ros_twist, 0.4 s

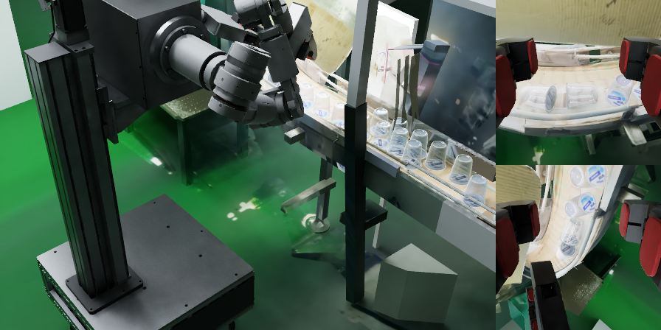R 584 -101 202, 56 31 -77, -76 -19 -63, 106. L 647 99 216, 87 -19 -46, -24 -97 -4, 106. Base. Head 0 41. Camera -672 -1313 1121, 52 61 -59, 76 -65 0

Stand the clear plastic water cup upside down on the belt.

right_twist: {linear: {x: 0.000, y: 0.000, z: 0.000}, angular: {x: 0.00, y: 0.00, z: 0.00}}
right_gripper: {position: 0.106}
left_twist: {linear: {x: 0.000, y: 0.000, z: 0.000}, angular: {x: 0.00, y: 0.00, z: 0.00}}
left_gripper: {position: 0.106}
cmd_vel: {linear: {x: 0.049, y: -0.006}, angular: {z: 0.000}}
head: {pan: 0.00, tilt: 0.00}
